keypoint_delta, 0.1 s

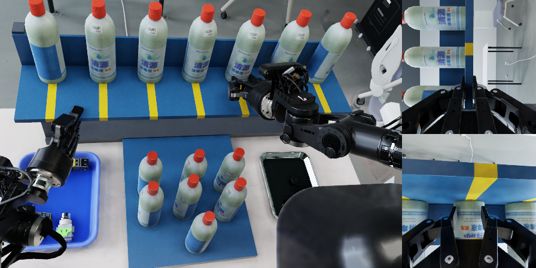R 216 638 612, -23 50 84, -97 0 -26, 43. L -156 670 483, 20 -1 98, 1 100 0, 14. Camera 994, 14 82 56, 99 -17 0

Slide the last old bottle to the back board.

R499501504497502498505502501 L500500500500486500500514500
